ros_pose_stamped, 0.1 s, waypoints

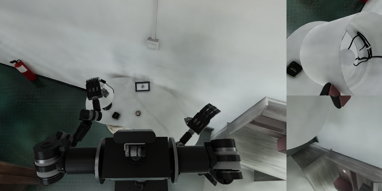R 360 -481 275, 94 0 -33, -1 -100 -1, 117, tips -37 85 167, 68 210 227, 65 238 202, 64 257 170. L 591 322 337, 67 -60 -43, -51 -80 32, 102, tips -46 -88 158, 32 -205 204, 25 -231 179, 17 -246 146. Camera -117 -38 1552, 48 0 -88, -1 -100 -1
right_pose: {position: {x: 0.3595, y: -0.4813, z: 0.2754}, orientation: {x: -0.815, y: 0.008, z: -0.579, w: 0.003}}
right_gripper: {position: 0.1170}
right_thumb: {thumb_x: -0.0373, thumb_y: 0.0845, thumb_z: 0.1668}
right_index: {index_x: 0.0684, index_y: 0.2102, index_z: 0.2268}
right_middle: {middle_x: 0.0652, middle_y: 0.2382, middle_z: 0.2023}
right_ring: {ring_x: 0.0639, ring_y: 0.2570, ring_z: 0.1697}
left_pose: {position: {x: 0.5911, y: 0.3225, z: 0.3371}, orientation: {x: 0.832, y: -0.153, z: 0.455, w: 0.279}}
left_gripper: {position: 0.1018}
left_thumb: {thumb_x: -0.0455, thumb_y: -0.0877, thumb_z: 0.1584}
left_index: {index_x: 0.0322, index_y: -0.2054, index_z: 0.2037}
left_middle: {middle_x: 0.0251, middle_y: -0.2312, middle_z: 0.1793}
left_ring: {ring_x: 0.0167, ring_y: -0.2457, ring_z: 0.1463}

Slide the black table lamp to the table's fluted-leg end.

right_index: {index_x: 0.0678, index_y: 0.2101, index_z: 0.2268}
right_middle: {middle_x: 0.0648, middle_y: 0.2382, middle_z: 0.2022}
right_ring: {ring_x: 0.0635, ring_y: 0.2569, ring_z: 0.1696}
left_pose: {position: {x: 0.6002, y: 0.3269, z: 0.3471}, orientation: {x: 0.831, y: -0.151, z: 0.457, w: 0.278}}
left_gripper: {position: 0.0924}
left_thumb: {thumb_x: -0.0530, thumb_y: -0.0807, thumb_z: 0.1607}
left_index: {index_x: 0.0224, index_y: -0.1995, index_z: 0.1999}
left_middle: {middle_x: 0.0156, middle_y: -0.2250, middle_z: 0.1757}
left_ring: {ring_x: 0.0074, ring_y: -0.2388, ring_z: 0.1427}
